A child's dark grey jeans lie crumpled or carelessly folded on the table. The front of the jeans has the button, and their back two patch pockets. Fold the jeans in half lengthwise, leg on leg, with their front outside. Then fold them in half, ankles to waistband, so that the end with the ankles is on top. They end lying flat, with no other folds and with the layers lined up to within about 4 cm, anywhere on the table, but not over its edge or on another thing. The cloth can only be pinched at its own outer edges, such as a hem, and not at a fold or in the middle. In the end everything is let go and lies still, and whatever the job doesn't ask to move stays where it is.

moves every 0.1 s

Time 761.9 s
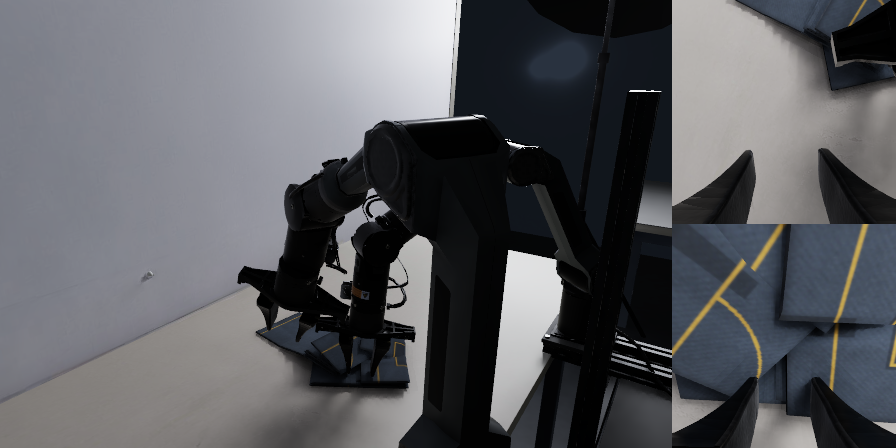C517 R511623434491600500599509494032 L482595418480591535593529479040

R499497499
R501498499500500500487
R502498499500500500487
R502498499500500500473
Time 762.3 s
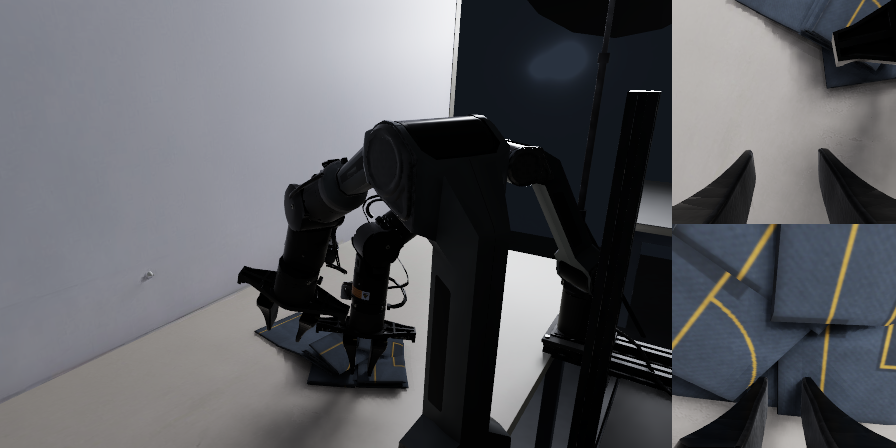C517 R511623434491600500599509494016 L482595418480591535593529479040

R501498499500500501479
R501498500500500500489
R500497499500500500489
R501497500500500500489
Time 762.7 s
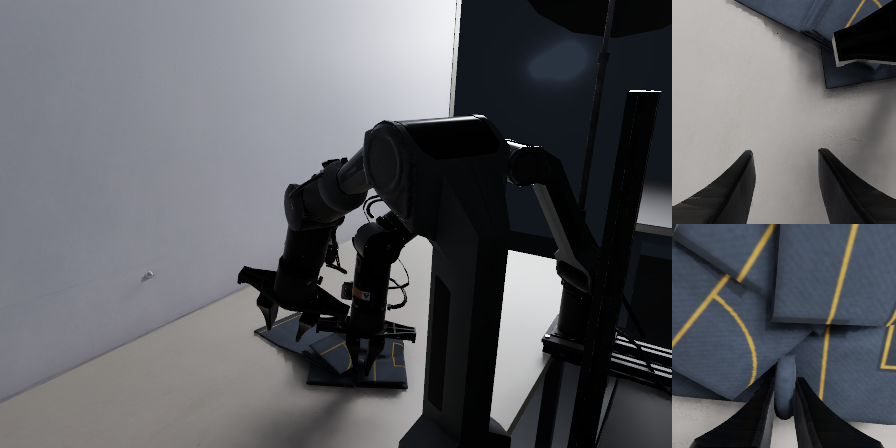C517 R511623434491600500599509494011 L482595418480591535593529479040

R500497500
R499498500
R499498500
R499498499
